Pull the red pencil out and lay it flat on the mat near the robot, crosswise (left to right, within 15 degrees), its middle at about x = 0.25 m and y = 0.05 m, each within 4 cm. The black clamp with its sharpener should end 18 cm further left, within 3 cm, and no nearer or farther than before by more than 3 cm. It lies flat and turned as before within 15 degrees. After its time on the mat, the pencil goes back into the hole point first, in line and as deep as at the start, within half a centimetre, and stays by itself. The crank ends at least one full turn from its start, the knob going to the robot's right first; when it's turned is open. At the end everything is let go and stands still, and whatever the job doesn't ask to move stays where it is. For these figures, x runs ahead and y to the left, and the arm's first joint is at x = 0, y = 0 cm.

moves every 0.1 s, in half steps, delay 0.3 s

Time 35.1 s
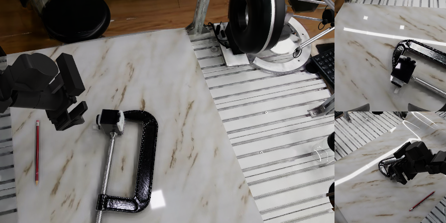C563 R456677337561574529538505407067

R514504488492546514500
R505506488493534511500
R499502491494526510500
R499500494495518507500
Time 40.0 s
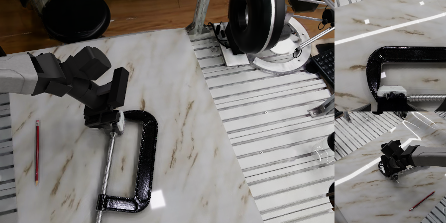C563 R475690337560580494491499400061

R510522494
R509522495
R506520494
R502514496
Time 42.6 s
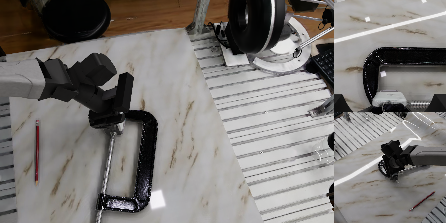C563 R477693336558581495492500400041

R500392560498502480490
R508396558498502476490
R516402572499502470490
R526406573497504467490
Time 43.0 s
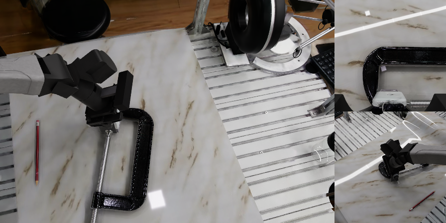C563 R473692338552585496493500400041

R537406552498508464490
R537406560498508464490
R531406565498508464490
R534406554498510464490
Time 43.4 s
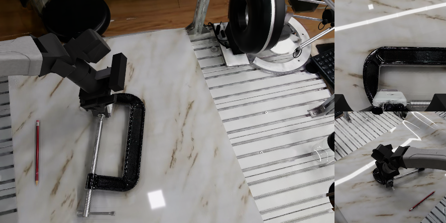C563 R468691350549587498496500400041

R529406562498508464490
R523404568496508465490
R527404551497510467490
R524406558496508465490
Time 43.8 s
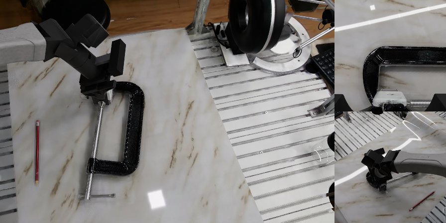C563 R467691361550587498497500400041

R522408561497508467490
R528406544497510467490
R526424533497508467490
R524440518497508467490
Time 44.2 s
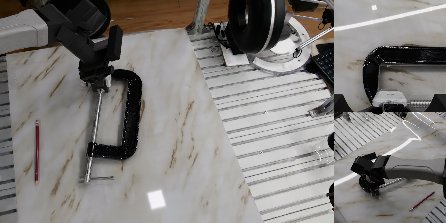C563 R465691372550586498497500400041

R528452505496508470490
R531464501497508471490
R532464500497506471490
R531472498497506474490
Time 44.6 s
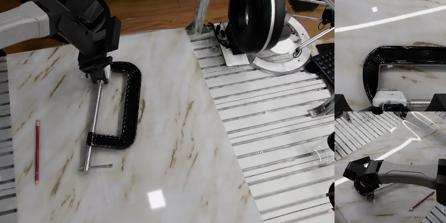C563 R464692379552586498496500400041

R530478496497504479490
R528482496496504481490
R528482496497504483490
R525488495497502483490
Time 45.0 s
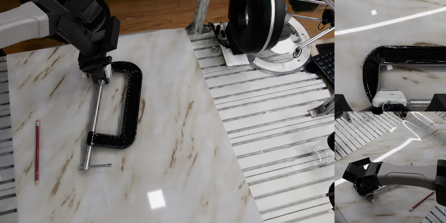C563 R465693379554584497495500400041

R525492495496502486490
R523498496497502488490
R521500497498500489490
R521502497497500490490
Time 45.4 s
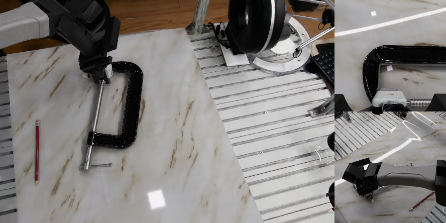C563 R465694379555584497494500400041

R521502497497502490490
R521502497498500489490
R521502497498500489490
R521502497497502490490
R521502497497502490490
R521502497498500489490
R521502497497500490490
R519502496497502490490
R514502496498502492490
R511502496499502494490
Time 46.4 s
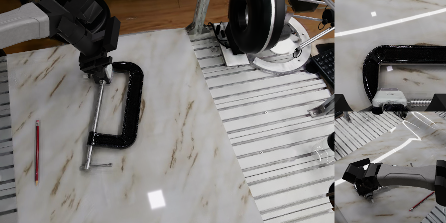C563 R466694380555583497495500400040

R511502496497502495490
R509502495
R504502495
R503504494499502498526
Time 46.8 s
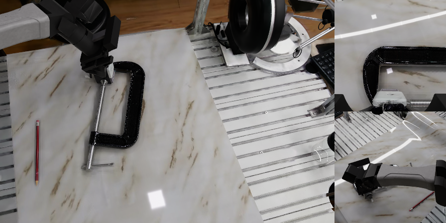C563 R467694380558582497495500400041

R504502495499502498526
R502504496497500499525
R489504497501500506506
R481506499502500511500
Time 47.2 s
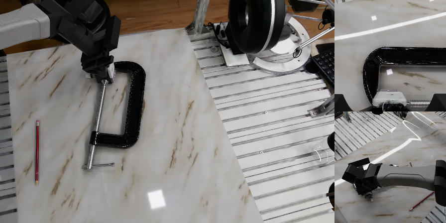C563 R468694380560580496494499400050

R479504500502498511500
R479504500502498511500
R466488501502500511500
R454472501501500509500
R432440502
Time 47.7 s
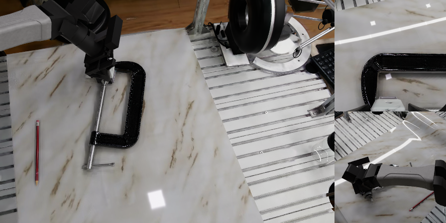C563 R470694379562578495494499400067

R415408505503500501500
R396402507507498492500
R396404507508498482500
R410420501509502476500
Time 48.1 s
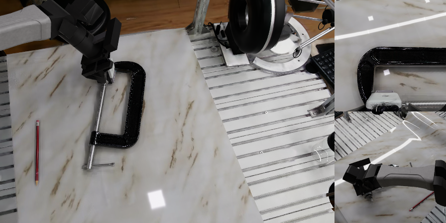C563 R466694378558581493493496400067

R453438506512504477500
R478464510514506476492
R491478512517506477492
R490482510517506477500
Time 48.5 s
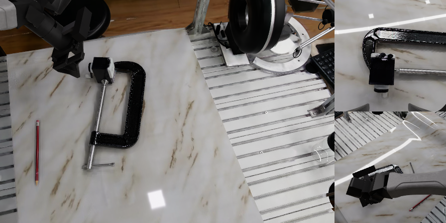C563 R448687377559581493497493400067

R490472519517504477500
R501462530519502477493
R511456531520502479493
R517458525521504481500
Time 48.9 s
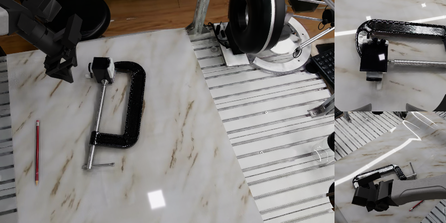C563 R444692374561578490496491400059

R516462521518504483500
R515466519516504484500
R515466519517502486500
R514464517515502487500
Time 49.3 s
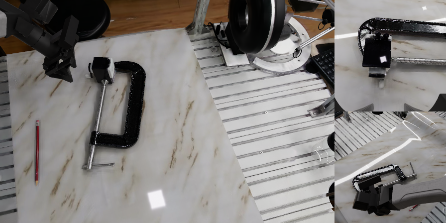C563 R443694375564577492496493400052

R512462516514502488500
R510460517514502488500
R510458517512502489500
R509460516512502489500
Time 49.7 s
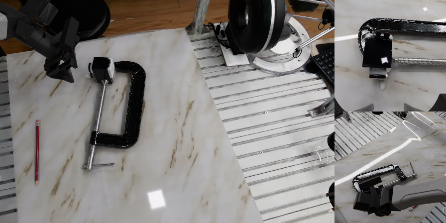C563 R444695376565576493495495400052

R509460516512502489500
R508460514512502489500
R508466509509502492500
R503478505506502494500
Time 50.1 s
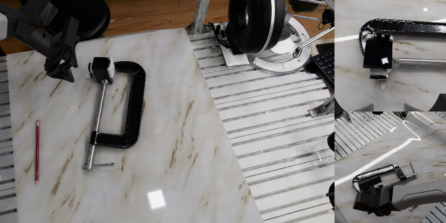C563 R444695376565575494495496400052

R499496503
R497506499
R495510499
R495510499
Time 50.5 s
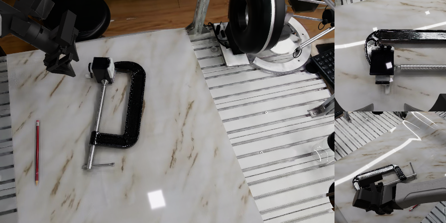C563 R446689378569572497494501400052

R495508499
R496508500
R497508499
R496508498
R498508497
R498508497
R499506498
R499506498
R499506498
R499506498
R499506498
R499506498
R510524501
R520540502
R522540501
R525540507
R530532504
R533530504
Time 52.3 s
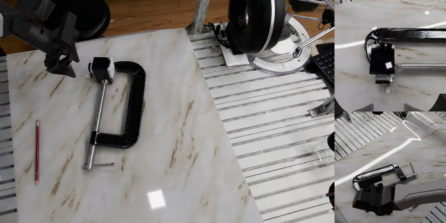C563 R446692378569573496494500400052

R533528504
R525522504
R521520504503498501490
R521518504503496501490
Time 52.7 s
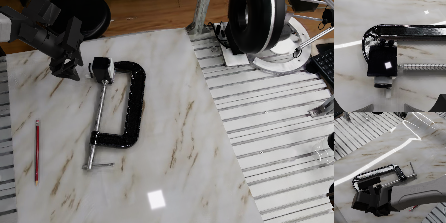C563 R448697379569572495493500400052

R523520503
R522524501
R521526500
R516522500
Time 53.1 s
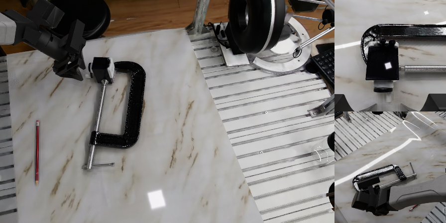C563 R449699379569572495493500400041

R513516499
R512512500
R510510501
R509512499
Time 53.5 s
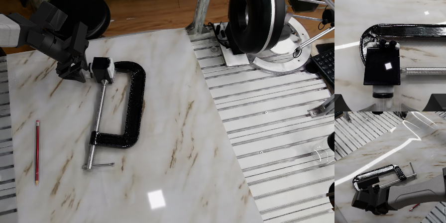C563 R451701379569572495493500400043

R509512499
R509510499
R506508499
hold
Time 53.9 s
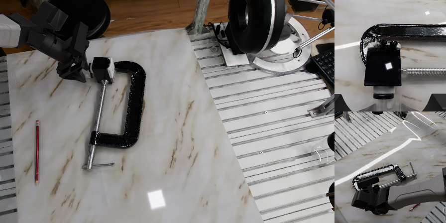C563 R451701379569572496494500400043

hold
hold
hold
hold
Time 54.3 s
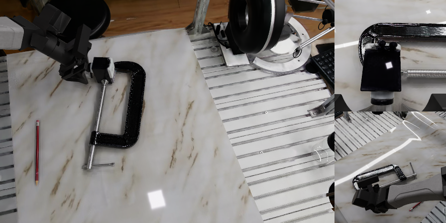C563 R452703379568573497495501400043

R499500491497502502474
R498504485495502503474
R498502473490502506482
R497498463484502509500
